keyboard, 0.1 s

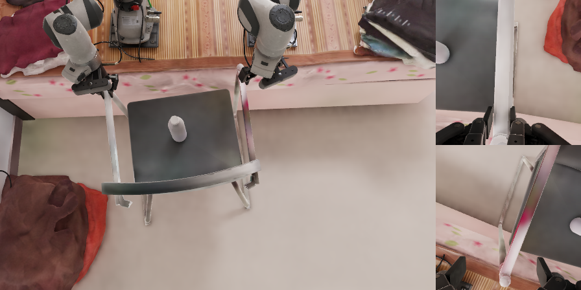R 128 1193 565, -8 100 -1, -90 -8 -44, 89. L -412 1301 549, 8 97 -22, -98 4 -18, 26. Camera 1459, -1 96 26, 100 1 0

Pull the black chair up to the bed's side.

L> x26
